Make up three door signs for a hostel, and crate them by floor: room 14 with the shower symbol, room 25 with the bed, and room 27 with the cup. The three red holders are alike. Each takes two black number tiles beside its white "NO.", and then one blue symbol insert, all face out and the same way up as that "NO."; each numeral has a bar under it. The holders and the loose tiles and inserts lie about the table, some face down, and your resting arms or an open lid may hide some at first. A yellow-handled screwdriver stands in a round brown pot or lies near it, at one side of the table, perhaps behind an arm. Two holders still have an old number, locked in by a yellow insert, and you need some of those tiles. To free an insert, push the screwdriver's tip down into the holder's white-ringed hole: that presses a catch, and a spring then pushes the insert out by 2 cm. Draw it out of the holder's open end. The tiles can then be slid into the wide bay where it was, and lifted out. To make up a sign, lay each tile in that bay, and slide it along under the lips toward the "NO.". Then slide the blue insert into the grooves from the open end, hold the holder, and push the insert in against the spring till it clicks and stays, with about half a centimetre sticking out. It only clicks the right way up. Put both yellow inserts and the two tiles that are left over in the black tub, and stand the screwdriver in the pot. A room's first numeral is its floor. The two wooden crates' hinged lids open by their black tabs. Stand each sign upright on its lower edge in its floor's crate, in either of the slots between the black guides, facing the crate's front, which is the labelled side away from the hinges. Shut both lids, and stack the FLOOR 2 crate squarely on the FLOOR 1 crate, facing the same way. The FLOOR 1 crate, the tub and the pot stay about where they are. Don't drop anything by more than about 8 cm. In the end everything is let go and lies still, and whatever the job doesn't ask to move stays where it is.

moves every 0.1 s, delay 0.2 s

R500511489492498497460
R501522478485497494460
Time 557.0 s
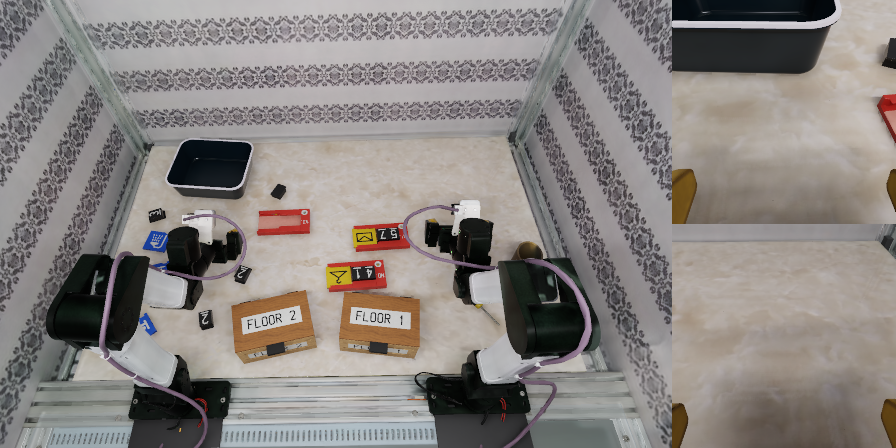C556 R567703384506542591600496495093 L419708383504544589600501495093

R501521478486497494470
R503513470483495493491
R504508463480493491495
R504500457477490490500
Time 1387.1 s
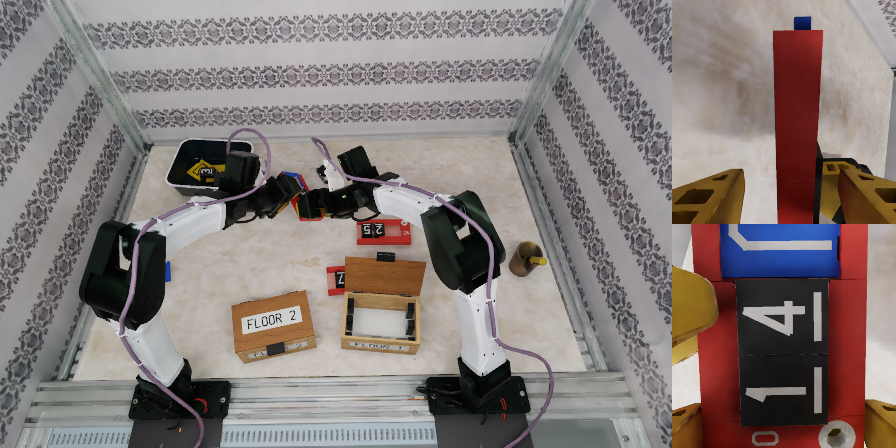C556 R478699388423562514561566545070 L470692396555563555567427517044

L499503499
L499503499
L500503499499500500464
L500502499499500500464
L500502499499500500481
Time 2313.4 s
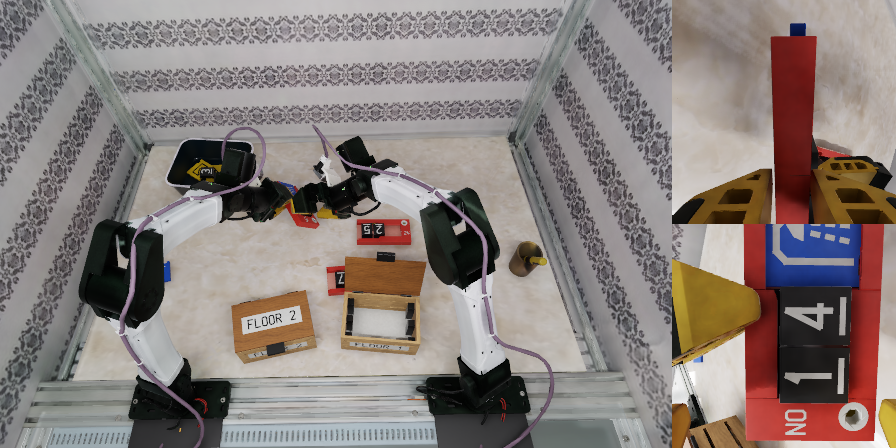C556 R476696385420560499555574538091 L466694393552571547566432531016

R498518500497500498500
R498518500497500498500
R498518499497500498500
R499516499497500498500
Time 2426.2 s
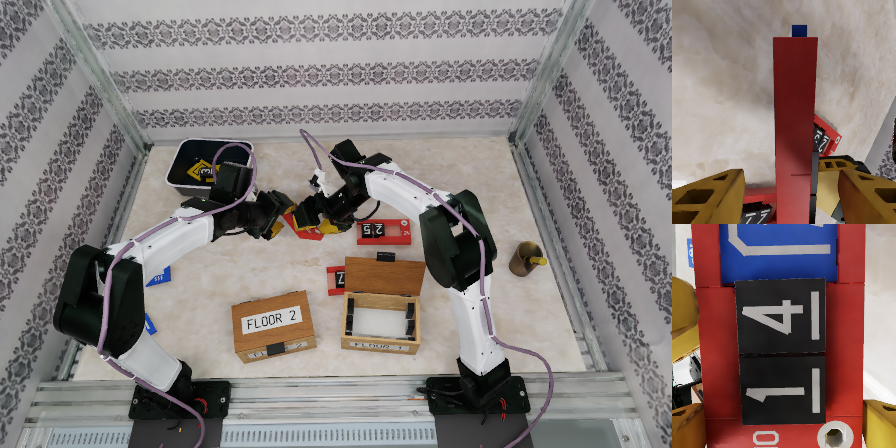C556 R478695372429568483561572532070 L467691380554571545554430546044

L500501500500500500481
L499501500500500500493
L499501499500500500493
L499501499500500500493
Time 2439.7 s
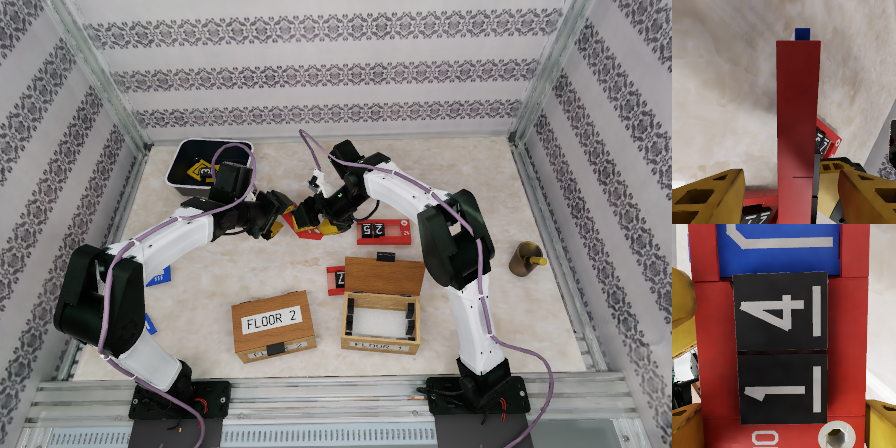C556 R478695372429567481560573533070 L467691381553571545554430547044

L500499500500500500464
L500499500500500500464
L500499500500500500481
L500500500500500500493
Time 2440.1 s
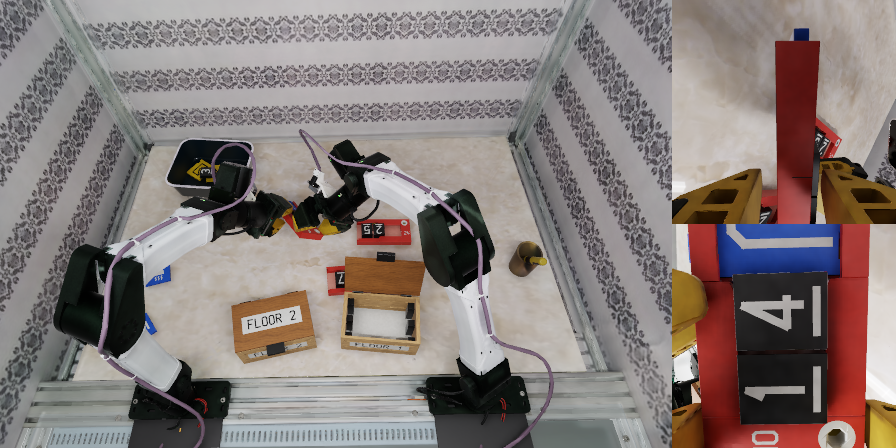C556 R478695372429568481560573533070 L467691381554571545554430547021

L500500500500500500493
L499500500500500500493
hold
hold
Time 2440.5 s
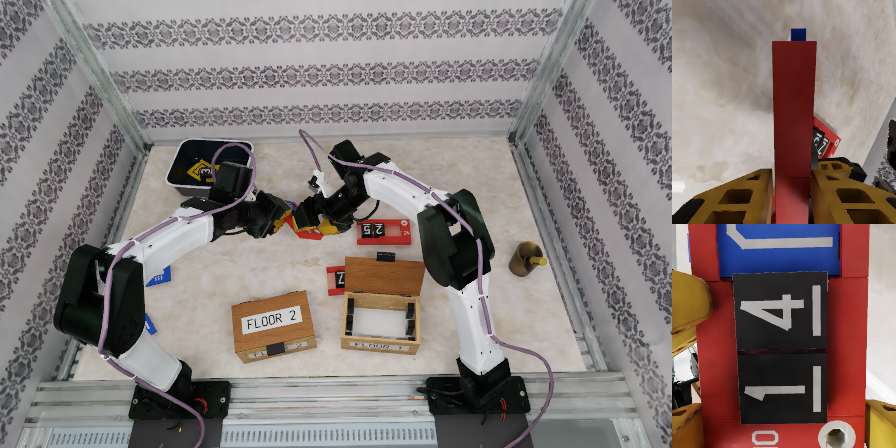C556 R478695372429568481560573533070 L467691381554571545554430547016

R500500500500500500522
R500499500500500500522
R500500500500500500515
R502503500 L500498500
R502504499 L501497501
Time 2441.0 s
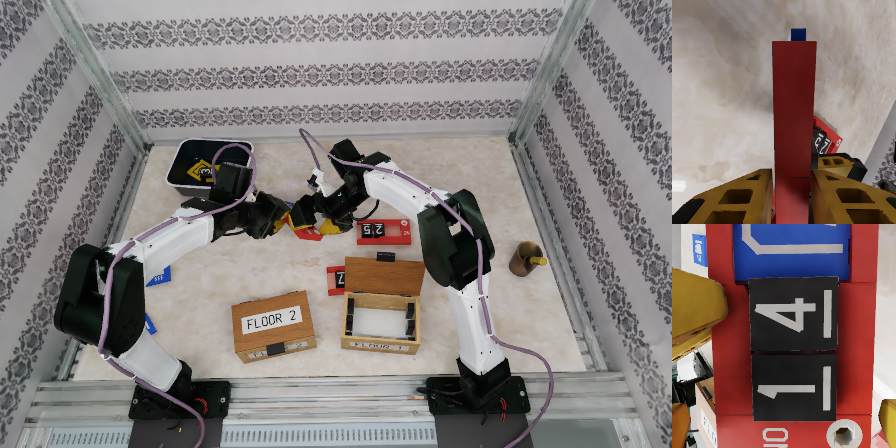C556 R477694372428566481559574533091 L467692380553572545554430547016

R502504500 L501497501
R511500498499500497500 L500497501
R521496496497499496500 L500497501
R529487498497499496500 L501497501
R532480501498500497500 L501497500
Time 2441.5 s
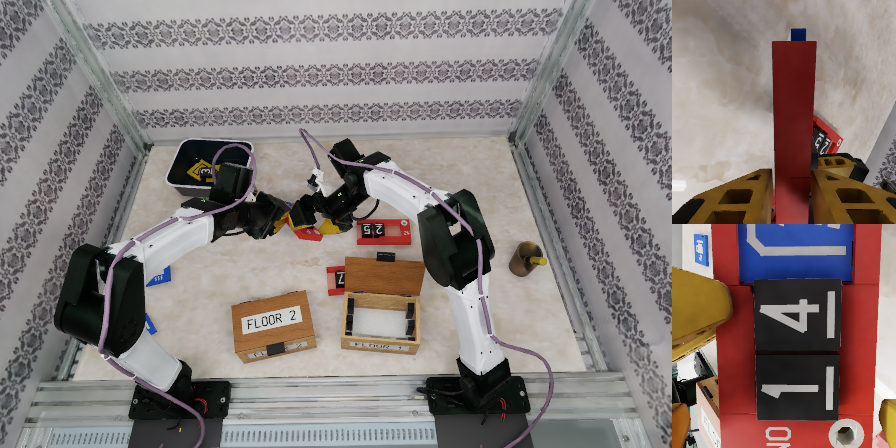C556 R478694372428567480559574534091 L467692380553572545554430547016

R530475503 L501497500
R522478499 L500497501
R517478498502500499500 L500497501
R513479500504500499500 L500497501
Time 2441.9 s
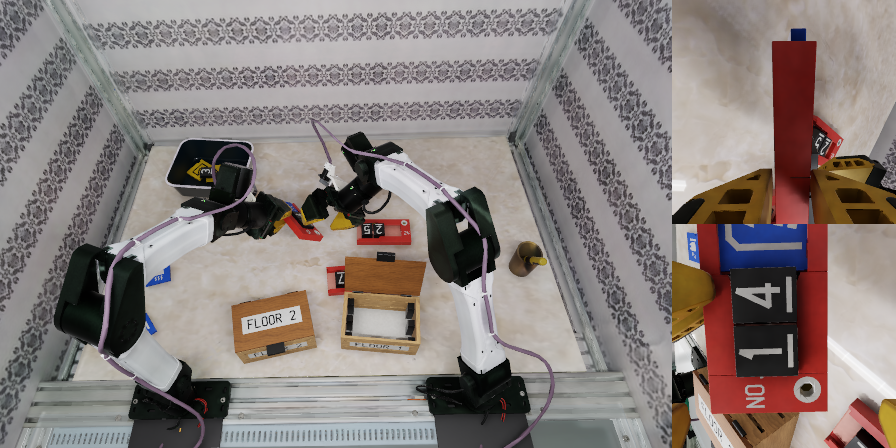C556 R486691375430568480561572532091 L467692380553572545554430547016

R511479501505501499500 L501497501
R507481501505501499500 L501497501
R504484499505501499500 L501497501
R501488497504501499500 L500497501
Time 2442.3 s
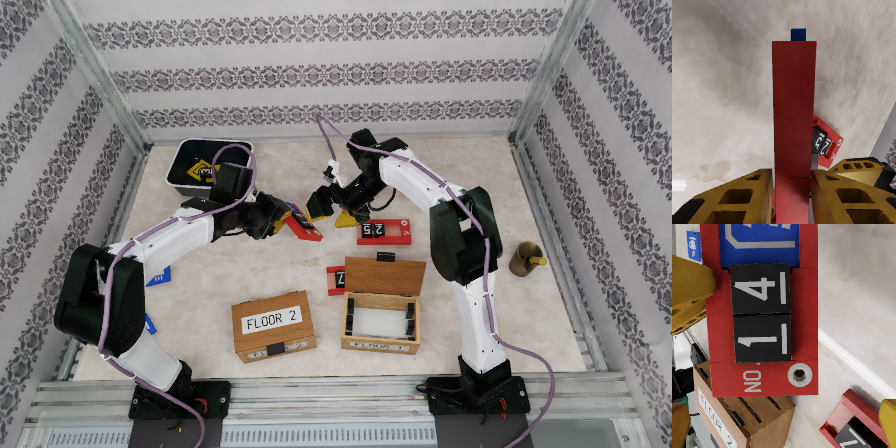C556 R488690375430568480561572533091 L467692380553572545554430547016

R500491497503501499500 L500497501
R499493496503501499500 L501497501
R498494495503501499500 L501497501
R498494495503501499500 L501497501
R500493495 L500497501
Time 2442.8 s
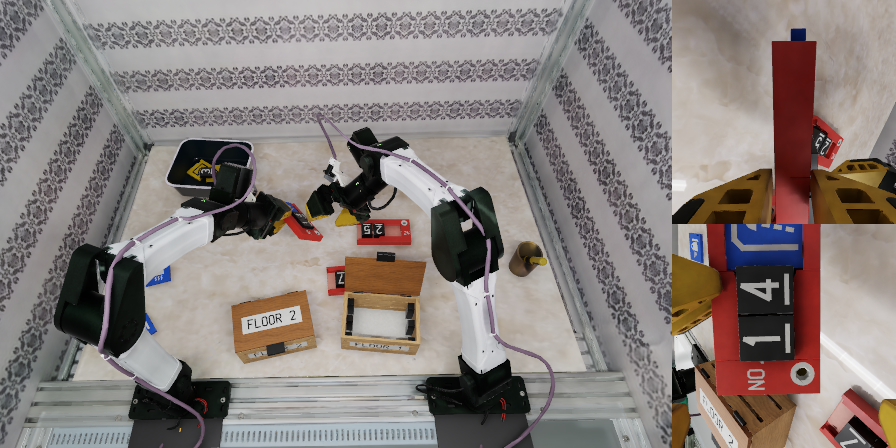C556 R487690375429568481561572533091 L467692380553572545554430547016

R501492497502501498500 L501497501
R502492497502501498500 L500497501
R502492497502501498500 L500498501
R502492497 L501498501
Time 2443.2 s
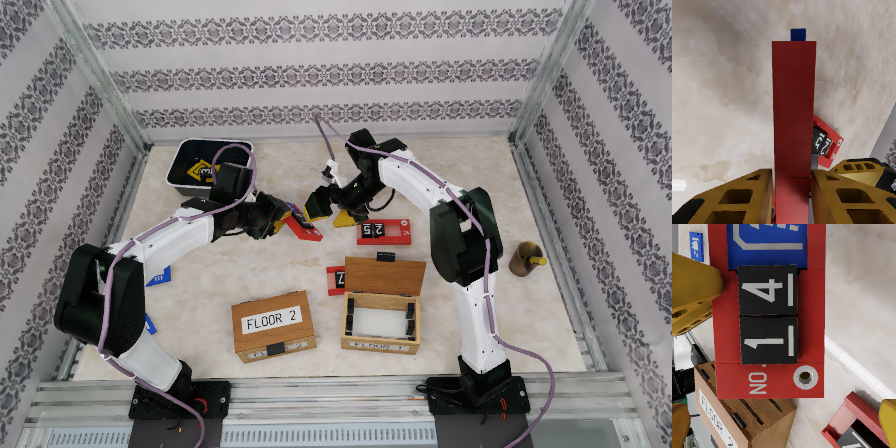C556 R487690375430568480561572534091 L467692380553572545554430547016

R502495497 L501498501
R502500497 L501498501
R502505498 L500498501
R502506499
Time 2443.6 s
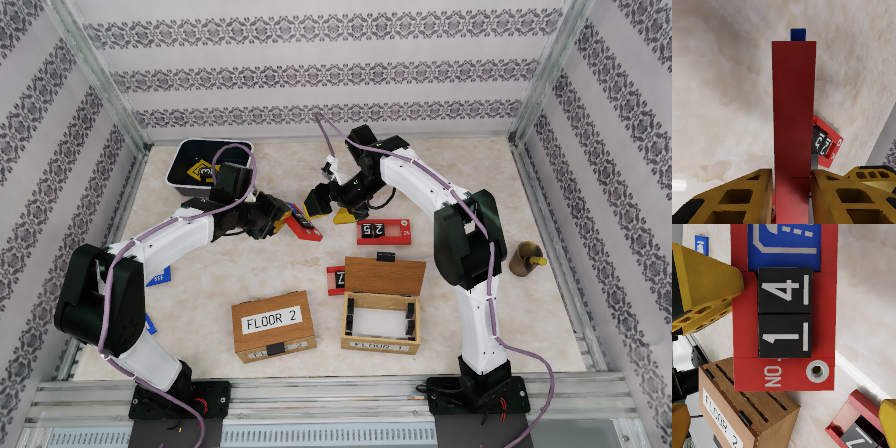C556 R487687374430569483561571536091 L467692380553572545554430547016

R501504499
R500504499
R500504499
R500503499
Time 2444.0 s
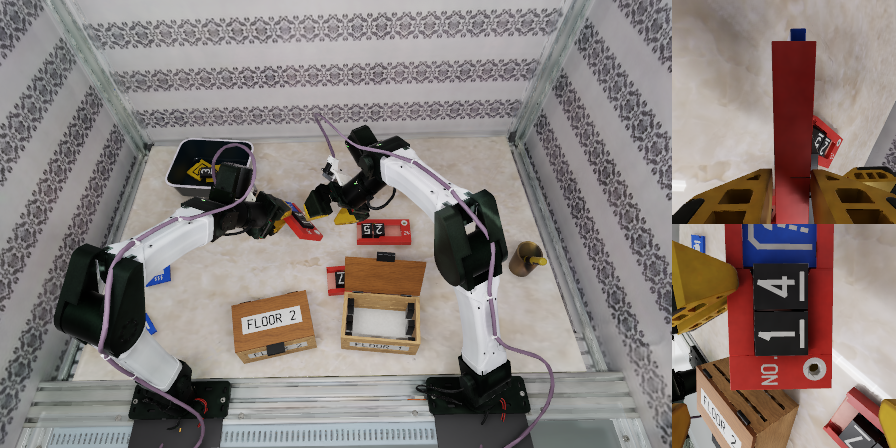C556 R487687374430570483562570535091 L467692381553572545554430547016

R500503499
R500503500
R500503500
R493506501498501501500
R486509502497501503500
R482513500497501503500
R480517500497500503500
R482519501497500503500
R484517504498500503500
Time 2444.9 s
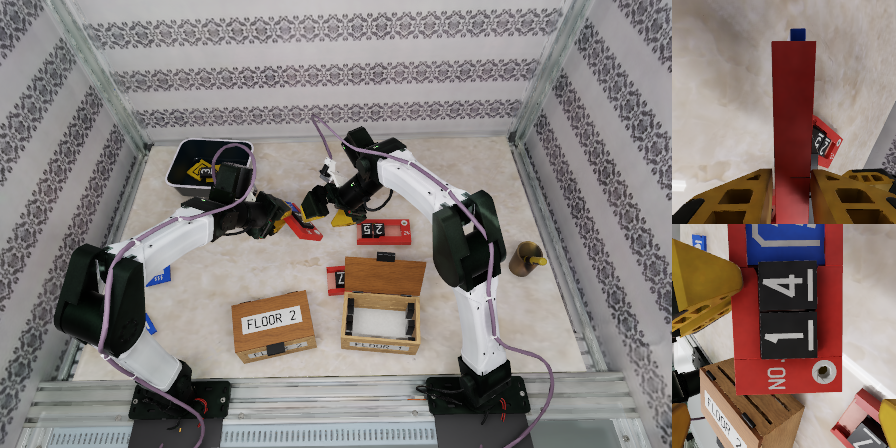C556 R485688373430569482562571533091 L467692381553572545554430547016

R488513505499500503500
R489511504
R489512502499499503500
R489514501
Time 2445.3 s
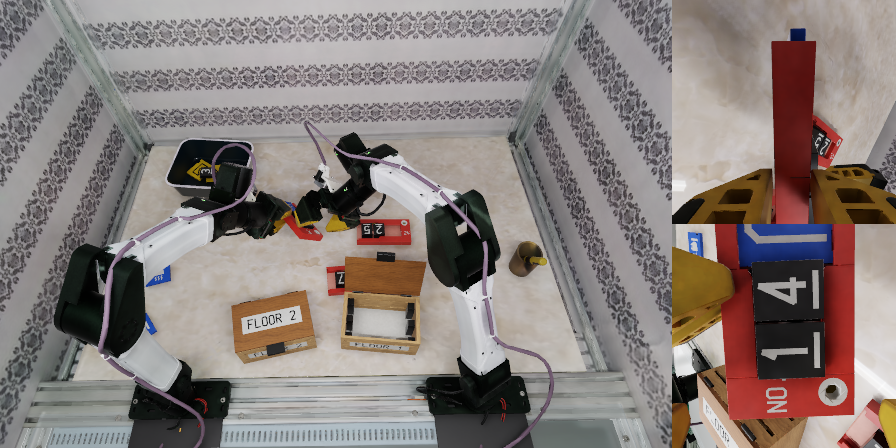C556 R482691372430569481562571532091 L467692381553572545554430547016

R489514501
R490514501499499502500
R492511503
R493509504
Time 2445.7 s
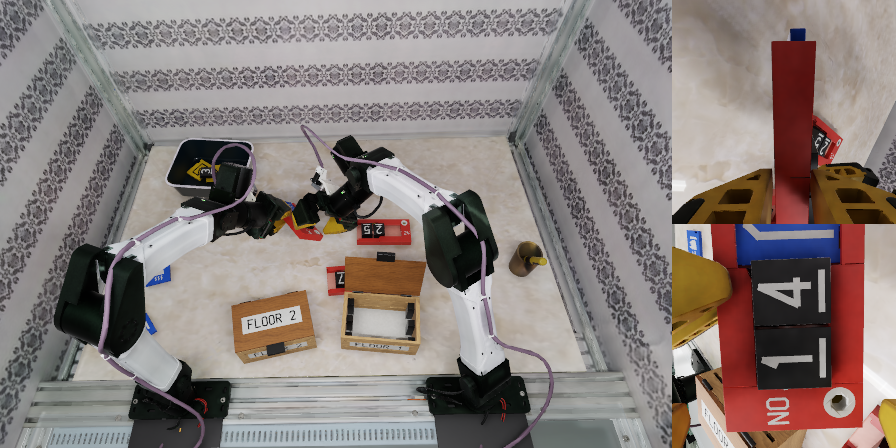C556 R480693371430569480562572532091 L467692381553572545554430547016

R494509504
R494508505
R495508505
R495507503
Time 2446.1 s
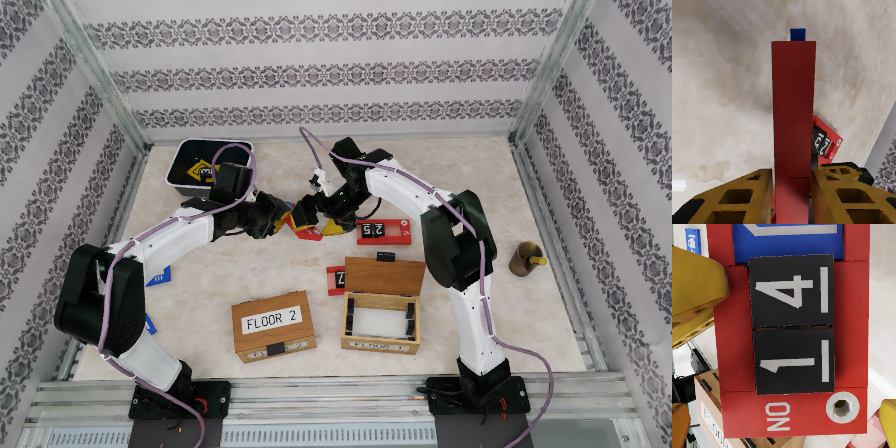C556 R480693371430569480562572532091 L467692381553572545554430547016

R496502502
R497498501
R498497500
R499498499
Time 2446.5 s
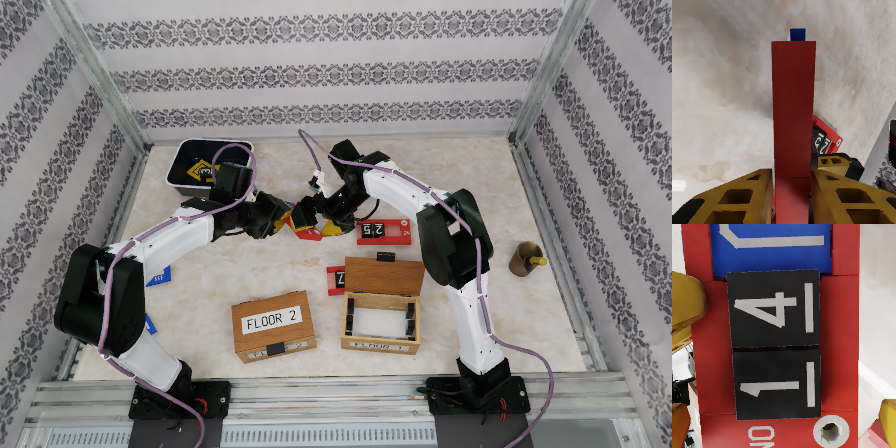C556 R479696372430569480562572532091 L467692381553572545554430547016

hold
hold
hold
R500500500500500500469
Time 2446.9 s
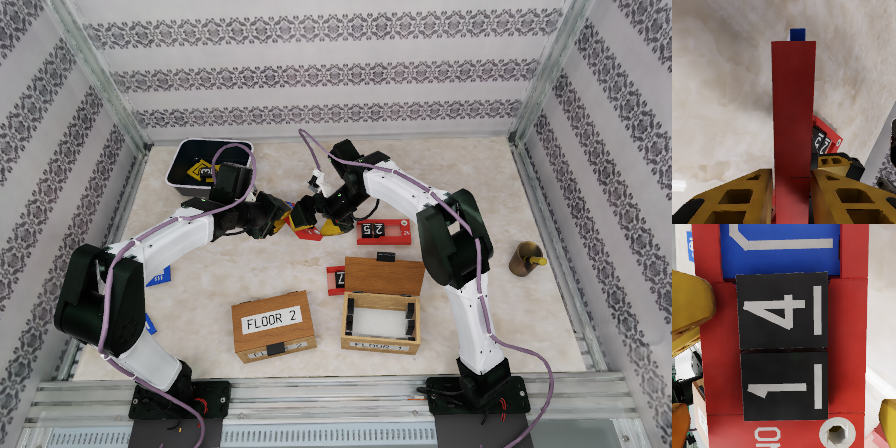C556 R478695372429568480560573532091 L467692381553572545554430547016

R500500500500500500469
R500500500500500500483
R500499500500500500490
R500499500500500500490
